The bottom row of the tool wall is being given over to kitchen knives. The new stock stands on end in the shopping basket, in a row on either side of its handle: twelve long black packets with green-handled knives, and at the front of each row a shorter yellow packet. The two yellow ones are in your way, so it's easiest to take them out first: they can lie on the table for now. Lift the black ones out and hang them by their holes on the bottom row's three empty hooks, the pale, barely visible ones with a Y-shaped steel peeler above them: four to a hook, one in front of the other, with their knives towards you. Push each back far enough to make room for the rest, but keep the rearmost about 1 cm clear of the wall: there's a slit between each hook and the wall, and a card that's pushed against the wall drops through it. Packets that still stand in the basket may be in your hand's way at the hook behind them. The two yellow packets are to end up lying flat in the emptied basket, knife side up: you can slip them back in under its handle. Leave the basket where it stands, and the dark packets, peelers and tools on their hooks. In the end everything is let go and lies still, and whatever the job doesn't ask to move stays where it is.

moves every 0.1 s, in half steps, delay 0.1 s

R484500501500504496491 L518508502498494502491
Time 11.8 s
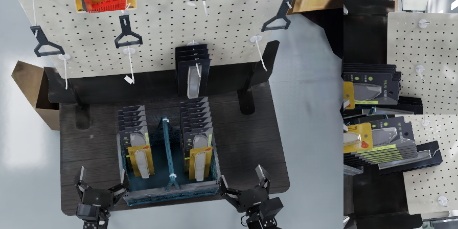C570 R548799323470507595594517529107e586766193 L458788323510499599599492490106e463769187

R470502501503508492491 L534516503498490504491
R446502499503510492479e494508518 L560526503496488506479e502500502
R438504501503512490484e498510526 L566532502494484505484e497502506
R434500500505508488490 L572528502496488506490
R456500500503506494500 L548516504498494504500
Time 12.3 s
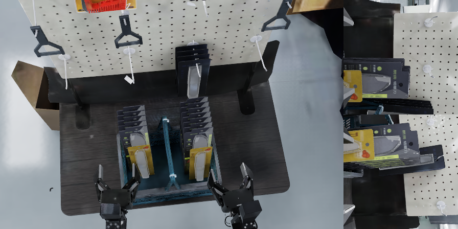C570 R538799324480506598598507519084e584767197 L469794324496503600600497504084e464769188

R466502501500506496500e508508525 L536514503498496502500e485504513
R468504501501506494500e519508532 L532512503500494504500e475506516
R462500501503500494500 L538514503498496502500
R468500499502500496500 L532510505
R478502500500502496500e512506525 L524508504500498502500e481504516
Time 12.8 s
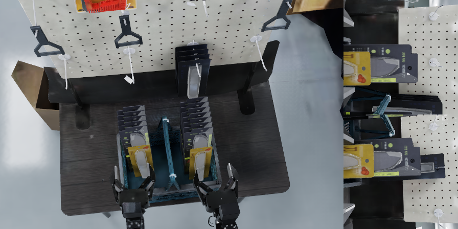C570 R530799324485506599599503515084e584769201 L477797325492504600600498509084e463770191

R482502500500504498500e523506532 L518508502500496504500e466504519
R482500500 L518506502
R480500500502500498500 L520506502
R486500501e514504527 L514508501498498500500
R486500501500502498500e523502534 L514506503e470502522
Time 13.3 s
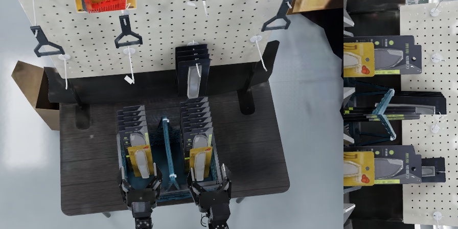C570 R527800324488506599599502512084e585770206 L480799325489505599599499511084e460771194

R490498501 L510502503e464502521
R492500499 L506500503
hold
hold
hold
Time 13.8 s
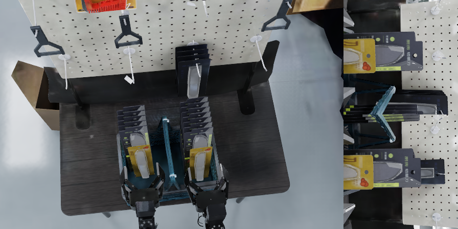C570 R526799324488505599599501512084e587770211 L481799325489505599599500511084e457771197

R496504518 L496502518
R495506534 L493502534
R492504551502500498500e499506558 L492502549502498500500
R491506557e500504570 L489502555e472504568
R492498547 L492500545e461500561
R493498530 L499494532
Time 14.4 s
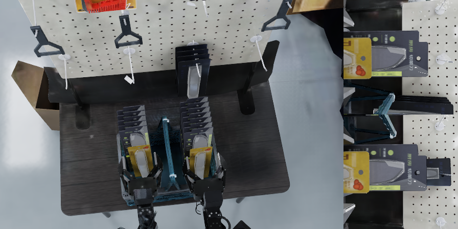C570 R524801335488505599599499512084e587771220 L479800335488504599599500512084e455772206

R495500512502498500470 L505498514502502500471
R498498504502498502470e507498515 L502500504500500500471e491498509
R500500500500500500478e509498511 L502502502500500500479e492498505
R500500502500500498491 L502500502500502500492
R498500500500500500491 L500500500500500500492
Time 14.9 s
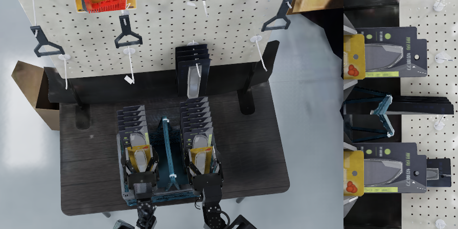C570 R524801336488504599599500512064e587771223 L480800337488504599599500512064e452772209

R500498500500500500491 L500500500500500500492
R500482500 L500484500
R500464500 L500466500
R500432500 L498430500
R502408500e542492508 L496408500e452490496
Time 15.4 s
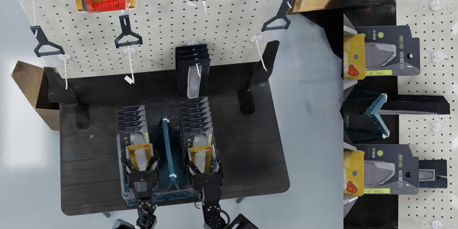C570 R524795336488505599599499512064e590770223 L480794337488505599599501512064e449771209

R500392500e541490514 L498392500e450488502
R496390500 L504390500
R496390500 L504388500
R500390502 L498390502
R500388502 L498388502
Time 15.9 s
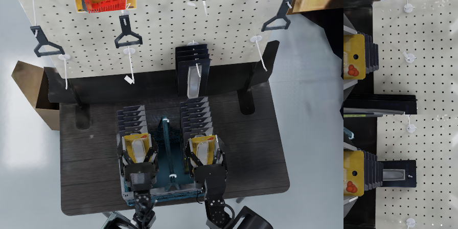C570 R524770336488506599599499512064e596769225 L480769337488505599599501512064e442770209

R500388500 L498388502
R502430500 L498428502
R500470502 L498468502
hold
hold
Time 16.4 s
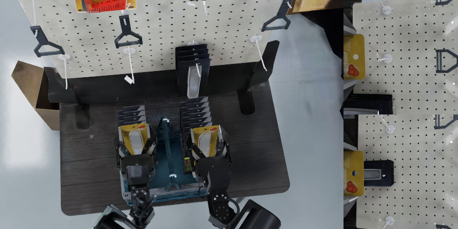C570 R524756336488504599599499512064e596769227 L480755337488504599599500512064e441769211

R520504502496504506490 L478504498497496494490
R540508503491510509490 L456510496493490489490
R560510505487516511490 L436512493489484487490
R568512506485516515490 L428514492487484483490
R570512506485518515490 L426510492489484483490
R572514506485518513490 L424512492489482483490
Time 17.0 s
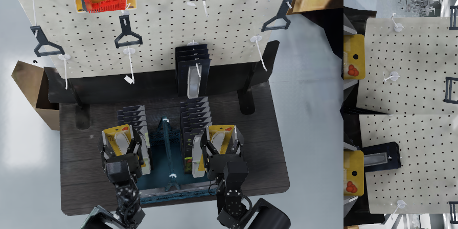C570 R537760337498515599599511500064e597769223 L465759335479515596597489523064e441769208

R570512506485518515490e511498489 L424512492487482483490e491496493
R570512506485518513490e515496493 L424512492487482485490e486496497
R570510508487516513490 L424510492489484487490
R572512506487518513490 L424512492489482483490
R570514506485518513490 L426514492489482483490
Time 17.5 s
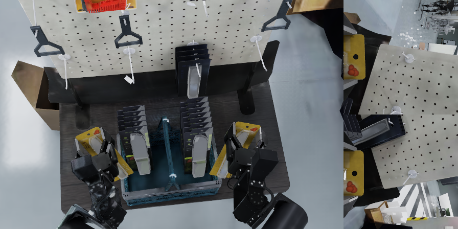C570 R554764339510530595596522483064e598768221 L447763333468531590590479539064e440769207

R568520504485518515490 L429518488489482483490e488496499
R572522502485518515490e516496497 L429526486487482483490e480494498
R566526500485516513490e524492502 L435526486489484487490
R566530502487518511490 L441530483489484487490
R564540499485518513490 L446538479487482483490
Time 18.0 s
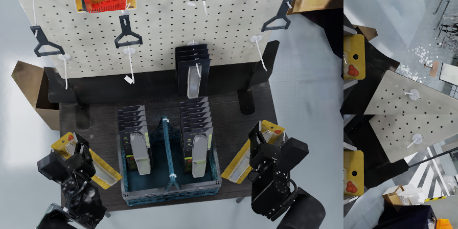C570 R570770339519544588589530466064e599768219 L432769330462544581579471554064e439769206

R563544495485518513490 L446544477487482483490e489496491
R563546495485518513490e518494496 L450548476489484485490e481494486
R557552493485516513490e522492496 L454552472487484487490
R559552493485516511490 L458556470487484485490
R539536493489510507490 L473534482493490489490
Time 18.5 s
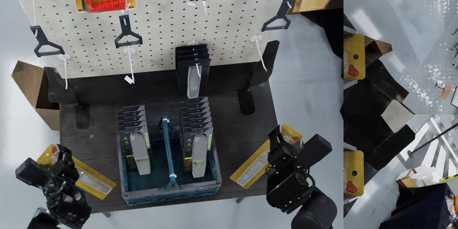C570 R585782338524558578579535449064e601767218 L421781324458558570566467567064e438768204

R539536493489510507490 L472536479491488489490e485494491
R547546492487514511490 L468546475489486485490e481492488
R557554491485518513490e516494499 L460558471487486487490
R539538493489512509490e522492502 L474540480493490491490
R539538493489510507490 L474540480491488489490
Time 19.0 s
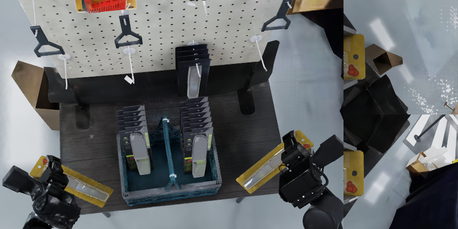C570 R595792336527568569570535438064e602767217 L413791319458568560555466576064e437768203

R541550491487514511490 L472550476489486485490
R553558492485518513490 L464558473487484483490e488496497
R530534497489510509490 L479534484493490489490e482492496
R526536496489512509490 L481540484491488491490
R527554494487516513490e505498514 L485558483487486485490
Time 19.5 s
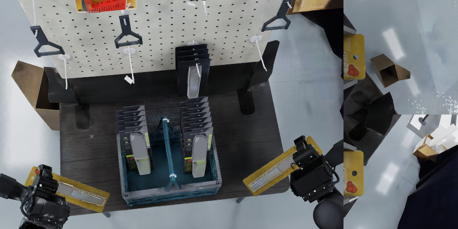C570 R603803335527577558560534427064e603767219 L407802314460577550542467585064e437768203

R529560492485516513490e507498517 L483562483487484483490
R523560494483516513490 L485560487489482483490
R514566495483518515490 L491566489488482481490e496500522
R508560497485516513490 L495560492489484483490e490498521
R502560496485516513490 L498560496487486487490
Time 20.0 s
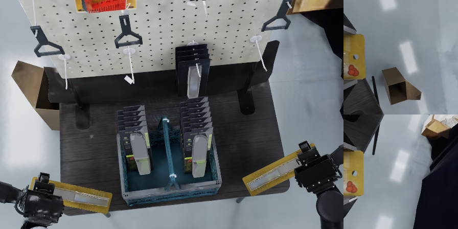C570 R608820332524587542544529415064e601767224 L404818310467588535524471593064e438768208

R498566496485518515490e493500532 L506568497485484483490
R496560496485516515490e499498530 L508562499489486483490
R498562496485516513490 L504560498489484483490
R498566498483518515490 L504568498488482481490e493496540
R492562495485516515490 L504560498487484483490e487492537
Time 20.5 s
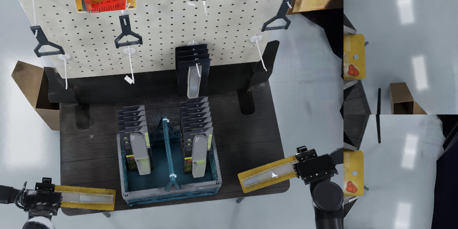C570 R607838330517596524525520405064e598767233 L405837308479596519504481598064e439768217

R496560498485516513490 L502560498487486487490
R496568496485518515490e500488550 L504566498487484483490
R496558498487516515490e506486549 L508560499489486483490
R502550498489510507490 L504550502493488489490
R500548502492508505490 L502546504495490492490
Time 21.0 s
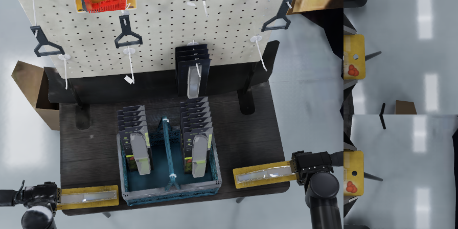C570 R607852329509599513512511401064e596766242 L406850307488599509492490599064e438767226

R496538500494504503490 L502538500496496496490e488490525
R498524502 L500524502e487492513
R498512502500500500521 L496510500500502502522
R498504502500500500521 L500502502500500500522
R498500502500500500517 L500502500500500500518
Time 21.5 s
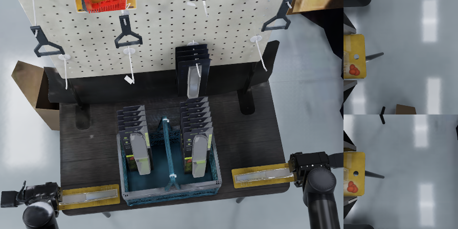C570 R607858329508599510510509401080e595765247 L406856308490599507490492599081e437766230

R500500500500500500505 L500502500500500500505
hold
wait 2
R494470499502498498500 L504472500502502502500
R490442499504494496500 L508442503504504504500
R470436499513486489500e519512441 L521434508511514513500
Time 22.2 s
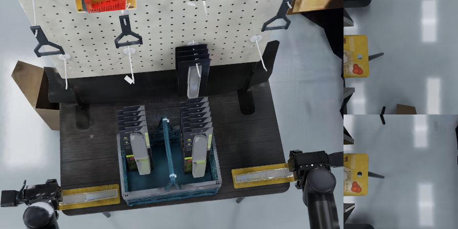C570 R605852330509599511512510401084e596765243 L407850308489599508491491599085e438766226

R454442496519478484500e520512433 L535442509516522521500
R439448491522470480500 L546448504516526527500
R441448491522472480500 L552448506516526525500e497504442
R440446493522472480500 L551446508516528525500e488498449
R440444493522472482500 L547446508516528527500
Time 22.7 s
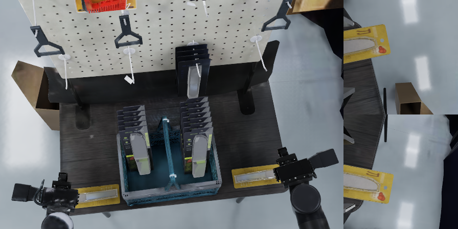C570 R592835330522591536538526411084e599768228 L419834312471591529518475595085e438768212

R438446493522472482500 L549446510518528528500
R440446493522474480500 L547444510518528526500
R438446493522474480500e520494476 L547444508516526525500
R438446493522472482500e522492480 L547444510516526527500
R438444493522470480500 L551444512518526526500
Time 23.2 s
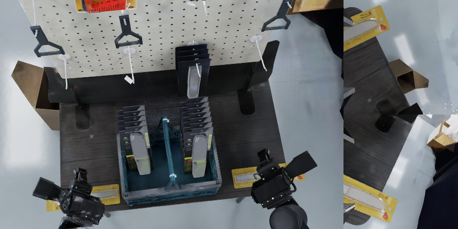C570 R579822329526578557560532427084e601767221 L430821315462579548543469585085e437768205

R436446493522472480500 L549444512518526526500
R436446493522472482500 L549444510518528526500
R436446493522472482500 L549442510518528526500
R438446493522474480505 L549442510518526526505
R436446493520474480505 L549442512518526526505
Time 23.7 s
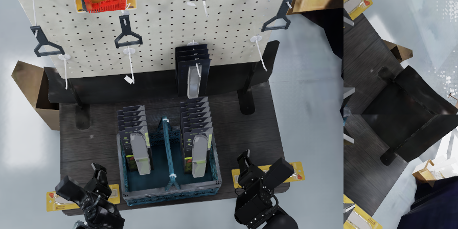C570 R564808328523559577581531451085e604766219 L442806319460560569568469566086e433766201

R436446495520472482500 L549442512518526526500
R440442497522472480500 L549442512518526528500
R438446499522472480500 L553444515518526528500
R434448500522472480500 L555444519518526526500
R433458504522474482500 L556454523518526524500
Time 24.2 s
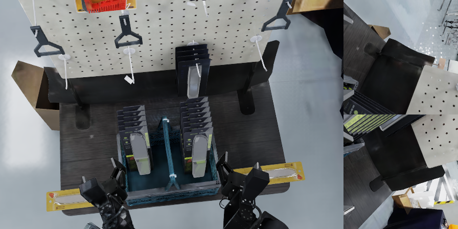C570 R548794328512540591595522478089e606765221 L455792322467540585587478544089e430764202

R431466506522474482500 L560462527520526526500
R455482504513484487500 L539478517513516517500
R455492510511484489500 L538488519511514515500
R448492516515482487500 L544488526513516517500
R449494514513484487500e479508516 L546490526511516517500
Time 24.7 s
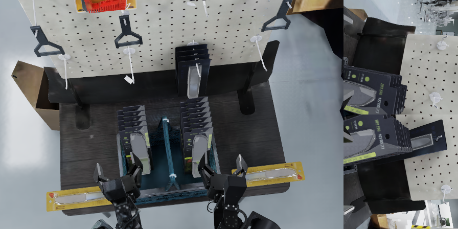C570 R533788330498523597599510499089e604766226 L468787328478523595596490525089e430765207

R459498511511488489500e479508512 L536492523509514513500
R467500509509490493500 L531494519509510511500e515508513
R473500508506492495500 L525496514507508511500e517508510
R477498508504494494500 L521498512505506506500
R481500506504494494500 L515496511505504506500
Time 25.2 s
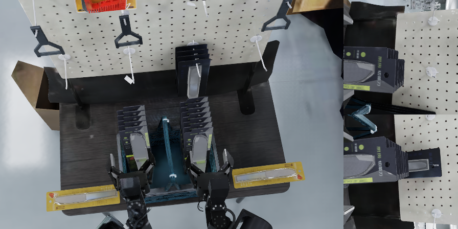C570 R526788332492517598600503508089e601767230 L475786332484516597599496516089e432766211

R485500507504496496500 L515496509503504506500
R486502505504496496500 L513496509503504506500
R484500505504496496500 L513496509505504506500
R486500505502496496500 L513496507506504504500
R492498503 L510498505
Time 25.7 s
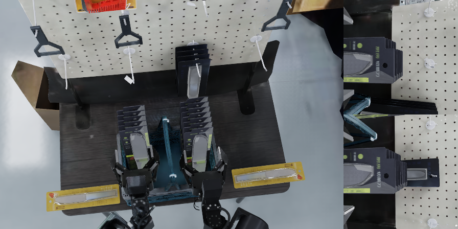C570 R522788333489514598599500511089e600767231 L478786334487513598599499513089e433767213

L504496502
L500496500
L500496500
hold
L500496500
hold
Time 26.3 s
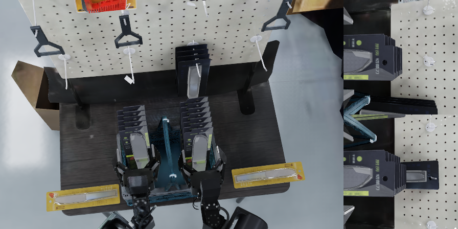C570 R522788334489514598599500511089e599767232 L478786334487513598599499513089e433767213

hold
hold
R499502514 L499500514498502502500
R498504528 L498500528
R496504542 L492500542
R496502546 L494502546
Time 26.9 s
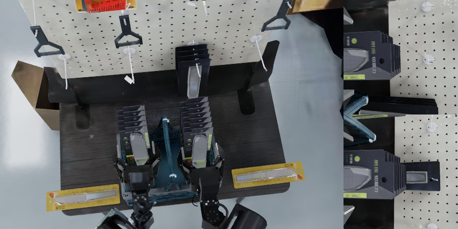C570 R521789339488515598599500512089e597767234 L478786340488513599599501512089e434767216

R499500536 L493502536
R500500524 L496502524
R501502512500500500480 L497504512498500498480
R501500506500500500480 L497502506498500498480
R502500502500502500485 L498502502498500498485
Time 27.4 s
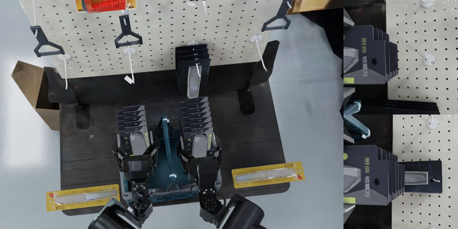C570 R520789343488514598599499512078e595767237 L478786344489513599599501511078e436767220

R502500502500502500491 L498502502498500498492
R502500502500500500491 L498502502498500498492
R502500500500500500491 L498502502498500498492
R502478500 L498484500
R502456500 L498464500
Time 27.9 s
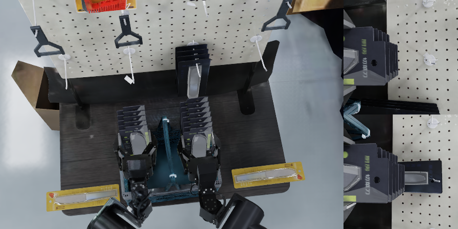C570 R521787343489515598599499512078e596767238 L477785344489515598599501511078e434766220

R500416502 L500424502
R500390502 L500398502
R500374504 L500382504
R500374502 L500382502e496496518
R500376502 L500382502e504498524
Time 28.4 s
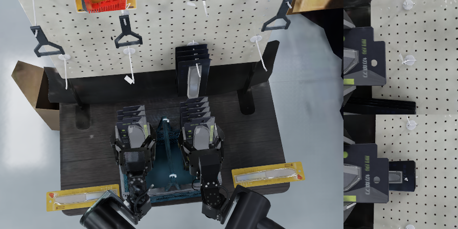C570 R521762343489516598599499511078e598765243 L477762344489515598599501511078e431764224

R502376502e479496530 L500382502
R516392505e488496523 L490390503
R532412507 L482400504
R555450513 L462432503
R571474516506502503490 L448456502506498501490
